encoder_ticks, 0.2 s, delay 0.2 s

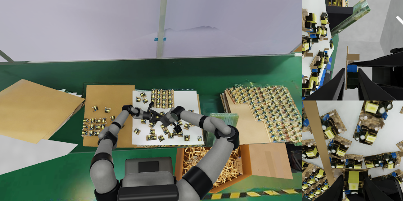R joints -79 43 -98 -98 -87 -39 -14, 384 -130 99, 20 11 -97, -61 79 -3, 23. L joints -32 7 -43 -50 67 63 -62, 402 -109 89, -20 -98 2, 2 2 100, 16. Camera 63 -5 1163, 40 -3 -91, -4 -100 1
1154,2541,937,930,1063,1600,1883,23,1682,2124,1563,1483,2807,2761,1341,16

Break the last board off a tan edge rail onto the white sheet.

1156,2537,937,937,1063,1596,1885,0,1682,2124,1563,1485,2806,2761,1341,31
